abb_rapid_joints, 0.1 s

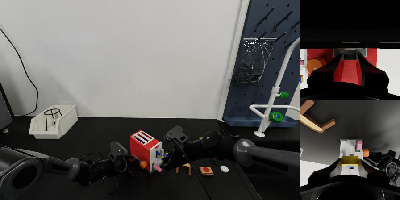R joints 19 107 -70 47 27 -64, 430 -92 103, 50 50 -71, -71 71 -1, 35. L joints -18 128 -67 41 -36 -25, 488 57 27, 67 -66 -35, 70 71 0, 20. Camera -1 -16 531, 92 0 -39, 0 -100 0
T_ROB_R: MoveAbsJ [18.7,107.2,-70.2,47.3,26.8,-63.6], vmax, fine, tool0;
T_ROB_R: g_MoveTo 35.2;
T_ROB_L: MoveAbsJ [-18.0,128.5,-66.5,41.0,-36.2,-24.8], vmax, fine, tool0;
T_ROB_L: g_MoveTo 19.9;

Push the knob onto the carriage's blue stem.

T_ROB_R: MoveAbsJ [18.9,107.3,-70.3,46.5,27.4,-62.8], vmax, fine, tool0;
T_ROB_R: g_MoveTo 0.0;
T_ROB_L: g_MoveTo 0.0;
